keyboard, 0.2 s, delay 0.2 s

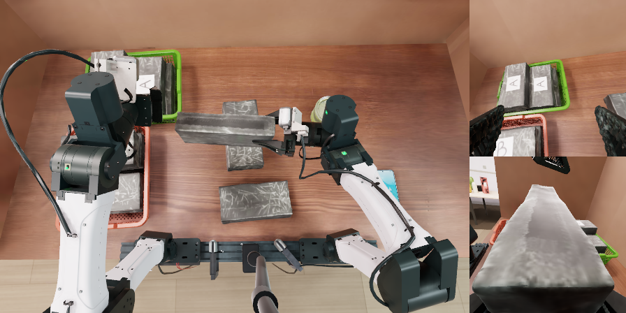R 43 610 259, -99 12 12, 11 -13 99, 48. L -227 507 314, -9 53 84, 98 18 -1, 88. Camera 913, -2 95 31, 100 2 0

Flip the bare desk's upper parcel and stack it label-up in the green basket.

R> a6 f3 w7 i8 l1 x43 L> d11 f7 s15 i3 e3 l2
